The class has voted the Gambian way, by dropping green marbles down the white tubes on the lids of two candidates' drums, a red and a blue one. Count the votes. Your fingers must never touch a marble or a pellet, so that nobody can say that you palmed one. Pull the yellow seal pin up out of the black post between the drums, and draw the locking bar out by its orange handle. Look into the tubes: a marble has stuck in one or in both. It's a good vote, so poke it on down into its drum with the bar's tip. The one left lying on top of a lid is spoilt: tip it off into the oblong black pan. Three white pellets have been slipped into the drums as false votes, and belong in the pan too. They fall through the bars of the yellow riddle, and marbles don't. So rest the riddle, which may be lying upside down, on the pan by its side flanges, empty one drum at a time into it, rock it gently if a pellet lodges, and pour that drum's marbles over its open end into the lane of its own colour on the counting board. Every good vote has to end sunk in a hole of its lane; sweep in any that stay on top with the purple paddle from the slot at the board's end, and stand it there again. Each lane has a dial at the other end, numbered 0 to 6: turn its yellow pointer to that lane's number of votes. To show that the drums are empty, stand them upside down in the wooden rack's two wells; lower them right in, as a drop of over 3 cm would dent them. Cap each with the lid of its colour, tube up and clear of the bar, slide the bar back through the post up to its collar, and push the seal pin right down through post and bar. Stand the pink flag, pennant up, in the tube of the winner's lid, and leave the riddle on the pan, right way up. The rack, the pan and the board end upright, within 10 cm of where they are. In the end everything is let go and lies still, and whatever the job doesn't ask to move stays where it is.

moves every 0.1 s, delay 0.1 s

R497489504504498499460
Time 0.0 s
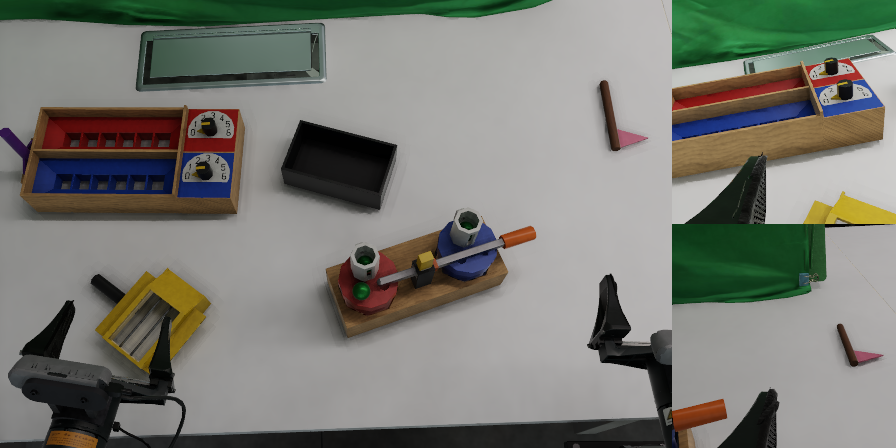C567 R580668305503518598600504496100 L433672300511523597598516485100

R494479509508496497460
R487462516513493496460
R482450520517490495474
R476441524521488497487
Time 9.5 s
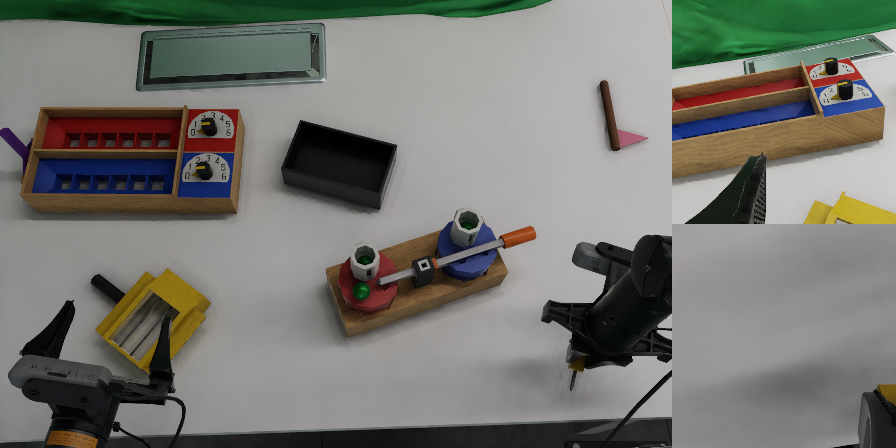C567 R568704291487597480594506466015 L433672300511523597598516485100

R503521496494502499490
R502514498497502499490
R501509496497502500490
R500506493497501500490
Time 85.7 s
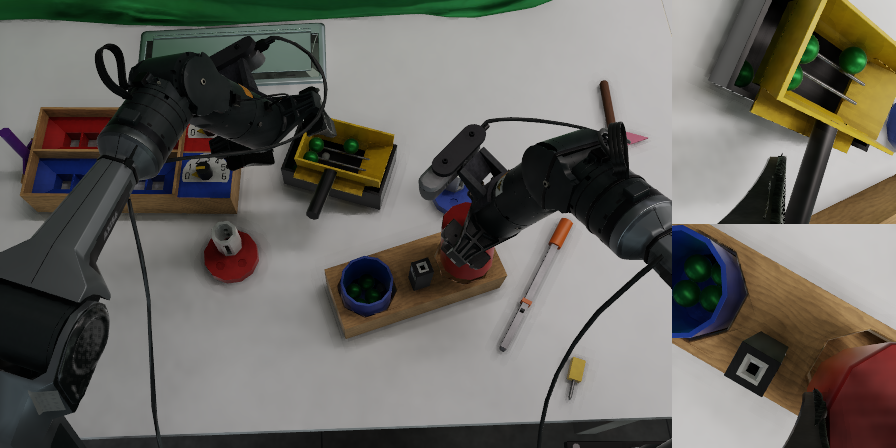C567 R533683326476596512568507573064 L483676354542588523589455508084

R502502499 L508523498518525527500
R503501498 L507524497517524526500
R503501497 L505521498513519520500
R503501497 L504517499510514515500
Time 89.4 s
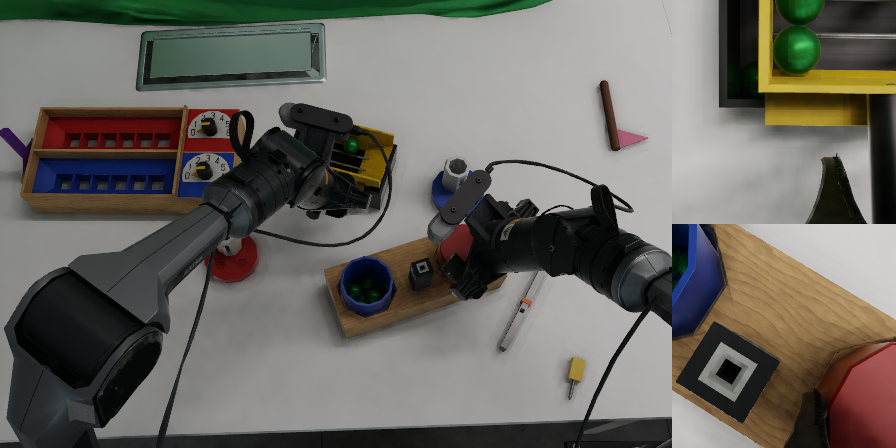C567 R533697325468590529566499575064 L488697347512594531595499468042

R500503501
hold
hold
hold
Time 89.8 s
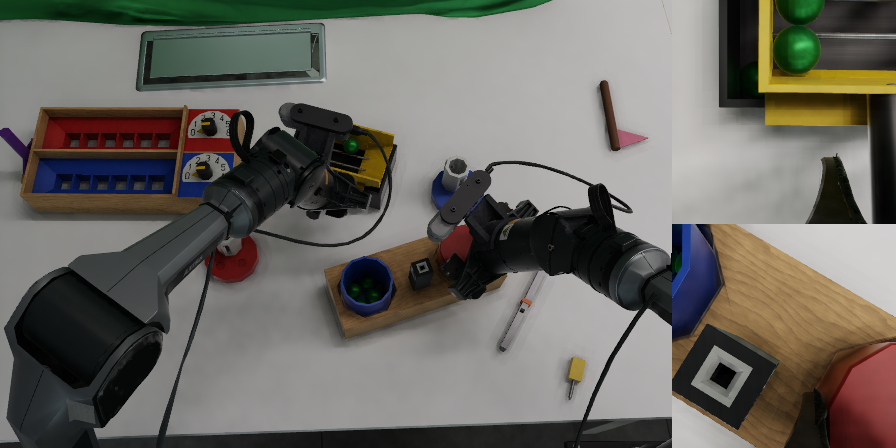C567 R533697325468591528567500575064 L488697347512594531595499468042

hold
hold
R500499500500499500520 L500499500500500500465
R500499500500500500520 L500500500500500500465
R500500500500500500513 L500500500500500500480
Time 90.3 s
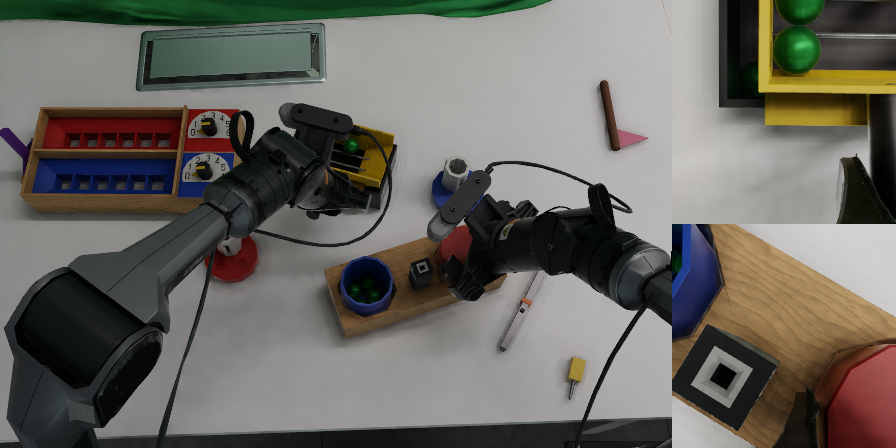C567 R533697325468591528567500575076 L488697347512594531595499468022

L500500500500500500491
R502489498 L500500500500500500491
R504478497 L500500500500500500491
R515461499502504501500 L500490500
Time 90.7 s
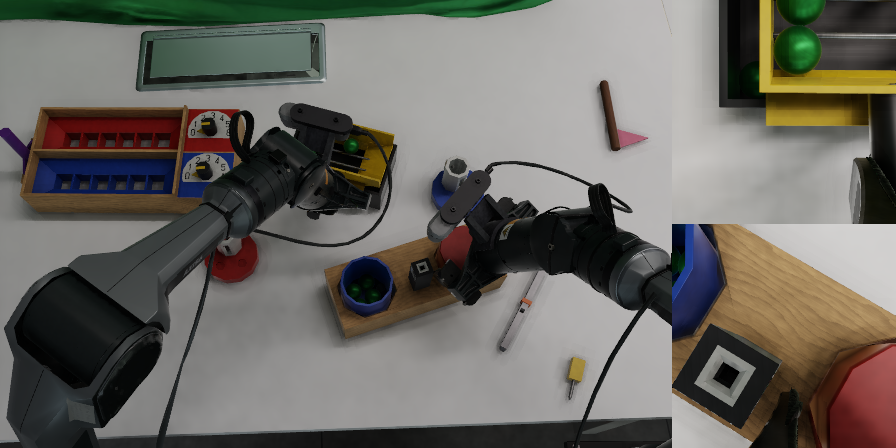C567 R533697325468591527567501575083 L488697347512594531595499468017

R527449502505508502500 L500481500
R534462503506511502500 L491471501500499500490
R535480503507512502500 L484461503501498500490
R523493501504508501500 L466462509502497499490
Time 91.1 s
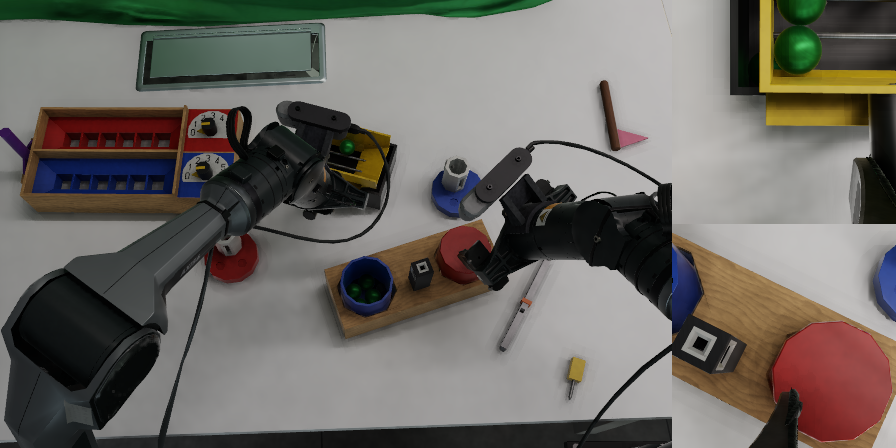C567 R541684326469588535573499568083 L486694346510595529595500468017

R512499498502504500500 L451469512502495498490
R504499499 L440477513502494498490
R502498499 L436483511501494499490
R502498499 L437484510501495499490
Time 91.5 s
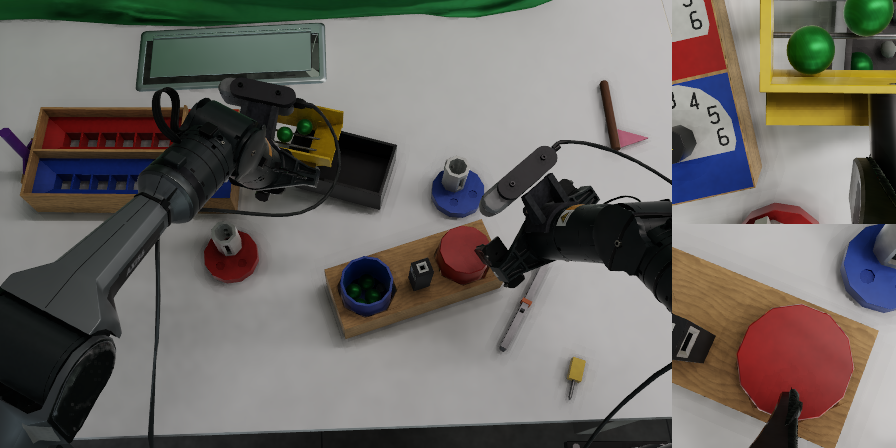C567 R545684327470588537577499564083 L469686349508595531597500475017

R501498499 L438483511502495499490
R501498499 L438482511502495498490
L438482510502495498490
L438482510502495499490
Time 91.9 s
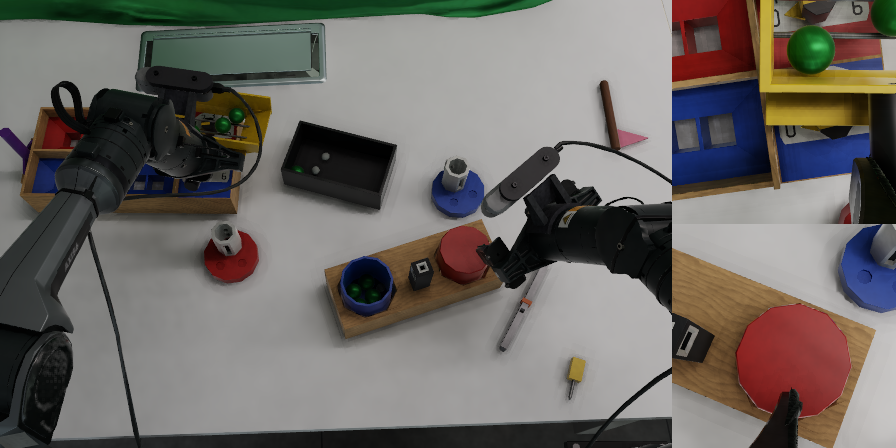C567 R545683326470587538577498564083 L447683352505595531598500482017

L438482510502496499490
L439480512503496499490
L439479513503495499490
L439480514503495499490
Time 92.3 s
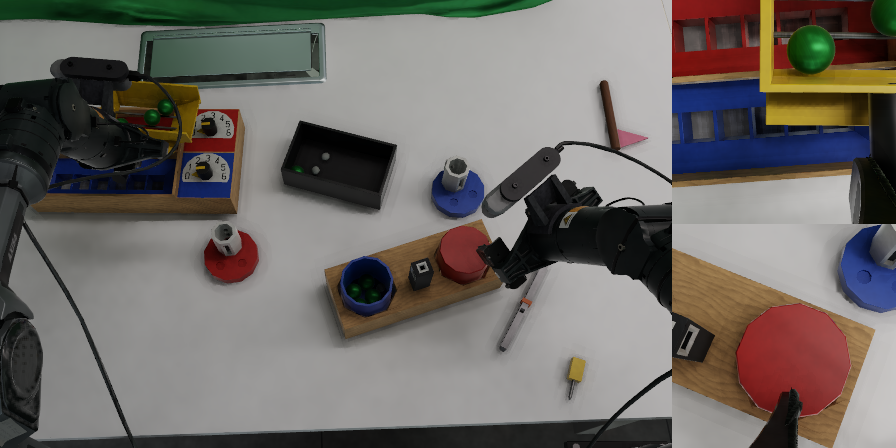C567 R546683326470587539577498564083 L424680353503595531599500489017

L439483513502495499490
L444491512502496499490
L450497511502496499490
L471511508
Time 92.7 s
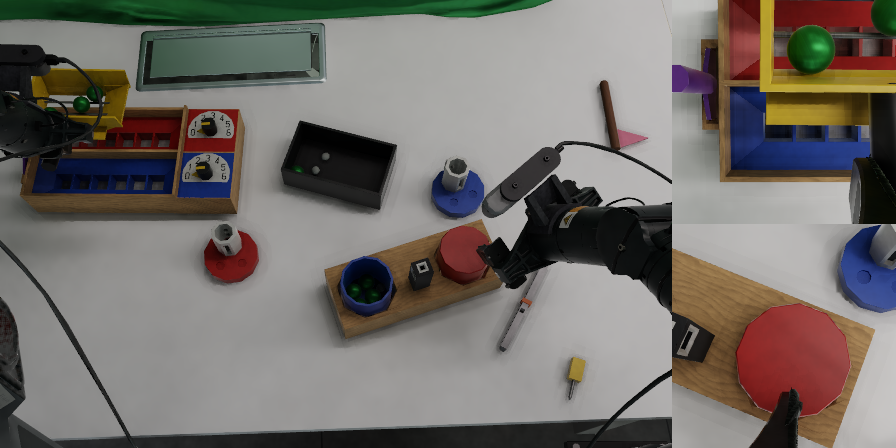C567 R546683326470587539577498564083 L403677356501595532600500496017

L488521506
L498524506503501499490
L502524507503501499490
L502512507503501499490
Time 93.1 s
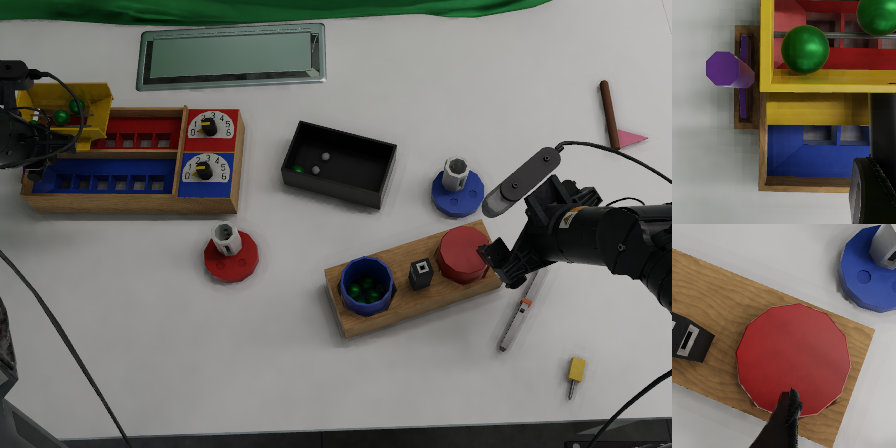C567 R546683326470587539577498564083 L398686356501595531600500497017

L502502507504500499490
L502495507504500500490
L502494507504500500490
L501494506504500500490
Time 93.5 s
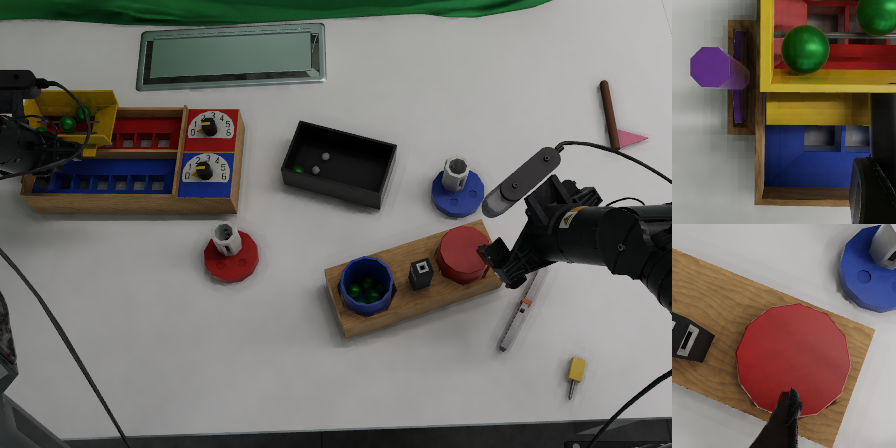C567 R546683326470587539577498564083 L398689356501595531600499497017

L501494505503500500490
L501494504
L501495503
L501495503
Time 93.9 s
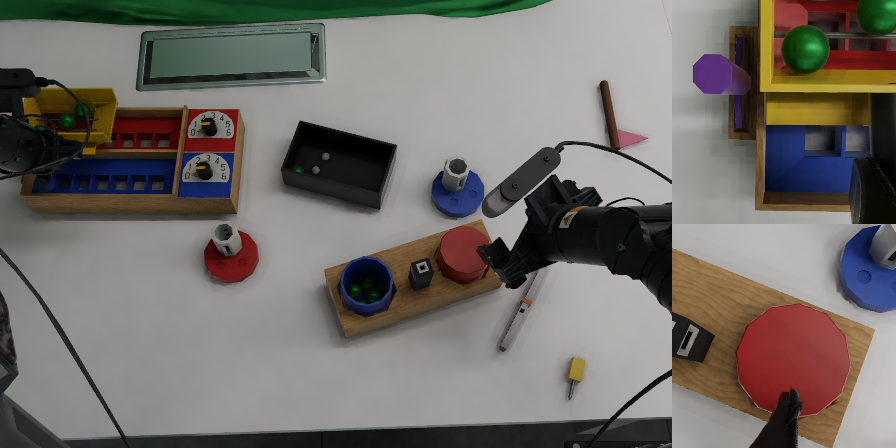C567 R546683326470587539577498564083 L398689357501595532600499497017

L500495503
L500496502
L500497502
L500498501
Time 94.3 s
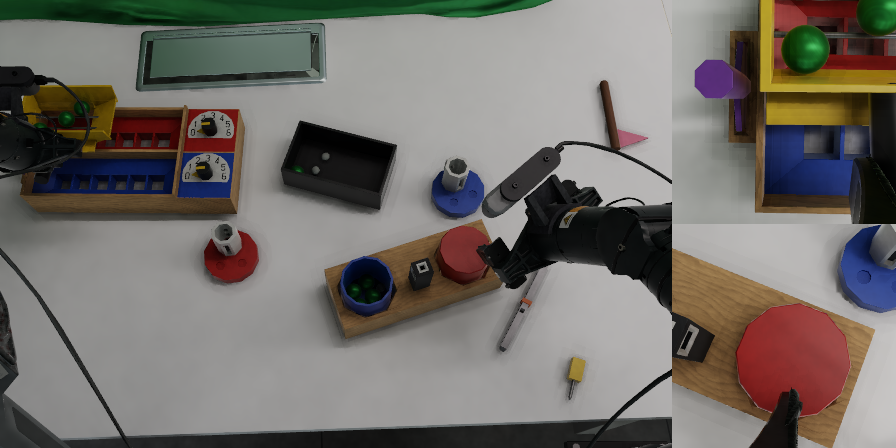C567 R546683326470587539577498564083 L398688357501595533600499497017

hold
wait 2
L501499500501501503490
L501499500501501505490
L502500500501501509490
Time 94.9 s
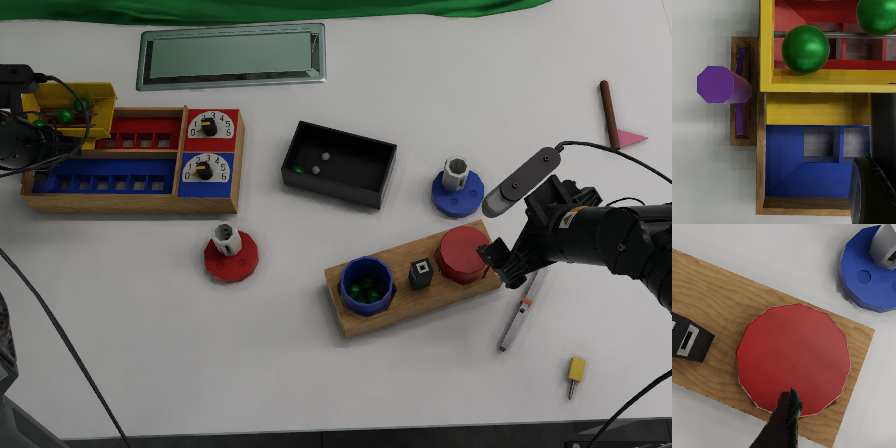C567 R546683326470587539577498564083 L398687358500594534600501497017

L501502498500500511490
L501503497499499512490
L499502497499499513490
L499501497500499513490
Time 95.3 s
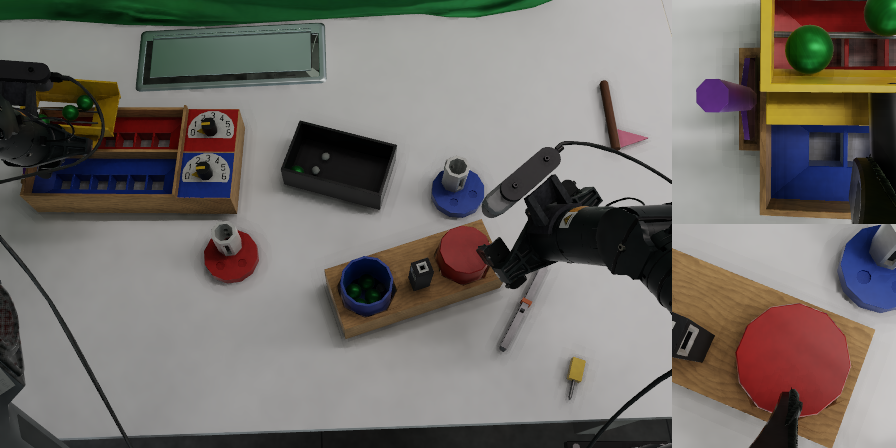C567 R546683326470587539577498564083 L399686358490593535599512496017

L499501497500500514490
L499500497500500517490
L498498497501499520490
L496497498501499523490
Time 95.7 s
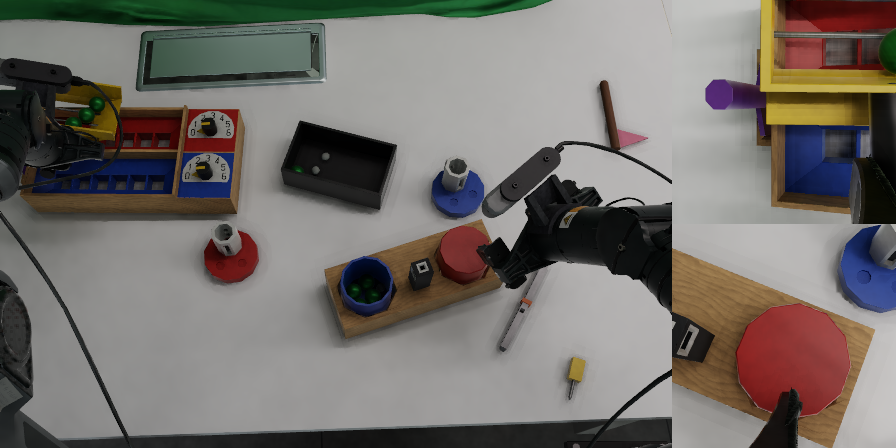C567 R546683326470587539577498564083 L400686358475591535596528495017

L494495498501499525490
L488494499501499527490
L483493497501498528490
L479493496501497528490
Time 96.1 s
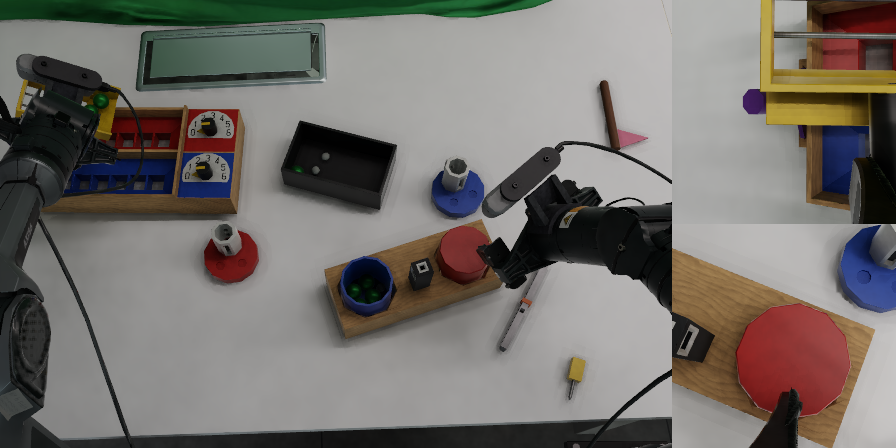C567 R546683326470587539577498564083 L399683359453580537585552496017

L478495495500497528490
L480497495499497529490
L482498495499497529490
L487500494499497526490
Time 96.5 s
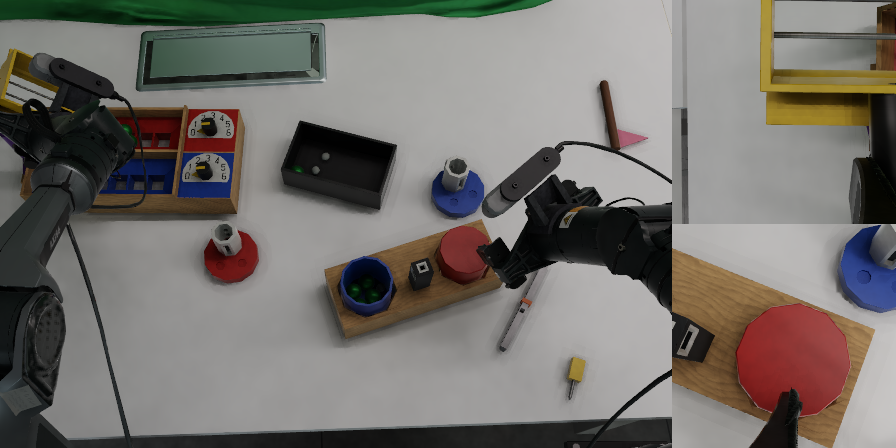C567 R546683326470587539577498564083 L394679359432563539567574497017

L492500495499497523490
L494501495499497516490
L494501495499498510490
L494501494499498506490
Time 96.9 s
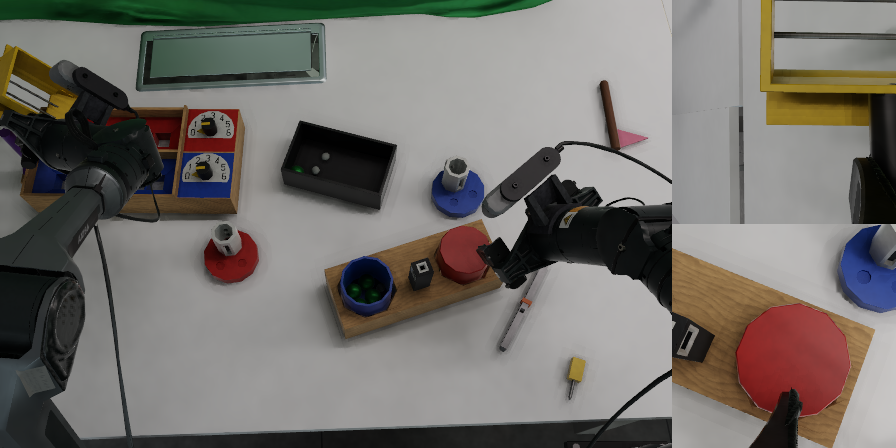C567 R546683326470587539577498564083 L394679359422549538552585498017

L494502494498498505490
L494502494498498505490
L494502494498498505490
L495502496499498504490
